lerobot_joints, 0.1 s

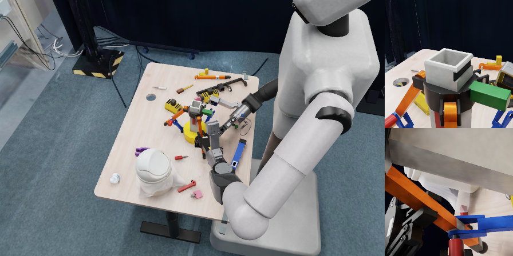R joints -21 17 -21 -74 60 13 44, 273 -13 81, 55 82 -15, 17 -28 -95, 15. L joints -38 43 108 -88 -41 -27 11, 317 -14 120, 45 -83 -33, -88 -47 -2, 12. Camera 214 696 1121, 11 -59 -80, -98 -19 0
{"right_j1.pos": -21.4, "right_j2.pos": 17.4, "right_j3.pos": -20.7, "right_j4.pos": -74.0, "right_j5.pos": 60.4, "right_j6.pos": 13.5, "right_j7.pos": 43.7, "right_grip.pos": 21, "left_j1.pos": -38.1, "left_j2.pos": 42.5, "left_j3.pos": 107.7, "left_j4.pos": -88.2, "left_j5.pos": -40.7, "left_j6.pos": -26.9, "left_j7.pos": 11.3, "left_grip.pos": 17}

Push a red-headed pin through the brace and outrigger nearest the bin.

{"right_j1.pos": -21.5, "right_j2.pos": 16.8, "right_j3.pos": -21.1, "right_j4.pos": -74.0, "right_j5.pos": 60.0, "right_j6.pos": 12.8, "right_j7.pos": 43.2, "right_grip.pos": 0, "left_j1.pos": -38.1, "left_j2.pos": 42.4, "left_j3.pos": 107.8, "left_j4.pos": -88.4, "left_j5.pos": -40.6, "left_j6.pos": -26.8, "left_j7.pos": 11.2, "left_grip.pos": 0}
